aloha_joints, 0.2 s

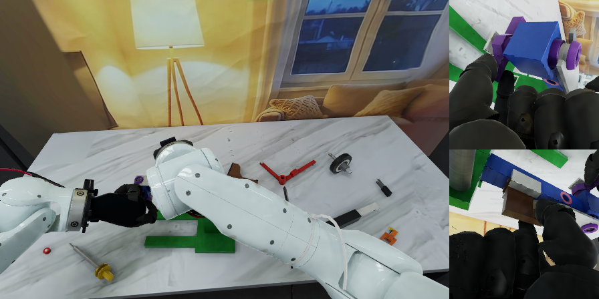R joints -47 -86 31 -101 -81 40 68, 452 115 262, 10 49 -87, -99 12 -5, 13, tips 20 -133 198, 28 -139 192, -1 -111 118, 8 -116 107, 22 -114 97. L joints 83 -29 -68 -103 134 -23 52, 426 195 177, 51 -6 -86, 7 -99 11, 12, tips -6 145 194, 1 154 184, -10 125 107, -2 127 93, 8 125 80. Camera 77 -4 704, 72 -1 -70, -4 -100 -2
[1.443, -0.514, -1.188, -1.805, 2.344, -0.407, 0.904, 0.13, -0.006, 0.145, 0.194, 0.001, 0.154, 0.184, -0.010, 0.125, 0.107, -0.002, 0.127, 0.093, 0.008, 0.125, 0.080, -0.829, -1.505, 0.534, -1.770, -1.407, 0.691, 1.187, 0.15, 0.020, -0.133, 0.198, 0.028, -0.139, 0.192, -0.001, -0.111, 0.118, 0.008, -0.116, 0.107, 0.022, -0.114, 0.097]

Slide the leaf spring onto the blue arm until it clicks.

[1.429, -0.508, -1.194, -1.806, 2.336, -0.424, 0.913, 0.26, -0.010, 0.141, 0.196, -0.002, 0.159, 0.188, -0.010, 0.125, 0.107, -0.002, 0.127, 0.093, 0.008, 0.125, 0.080, -0.833, -1.476, 0.543, -1.800, -1.399, 0.685, 1.191, 0.27, 0.016, -0.128, 0.201, 0.027, -0.145, 0.197, -0.001, -0.111, 0.118, 0.008, -0.116, 0.107, 0.022, -0.114, 0.097]
